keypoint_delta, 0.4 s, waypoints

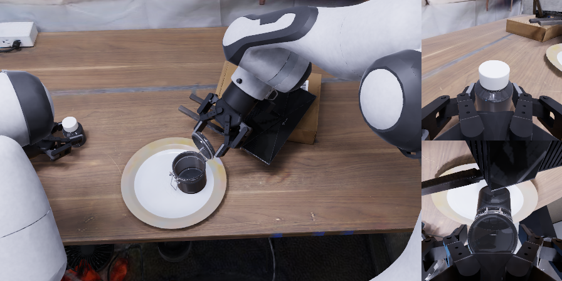R -5 847 605, -55 72 -42, 62 1 -79, 73. L -365 928 693, 71 37 59, 64 0 -77, 49. Camera 970, 0 81 58, 100 0 0

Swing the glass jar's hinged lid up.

R502496504492499506507497487 L524462488474501531525501470
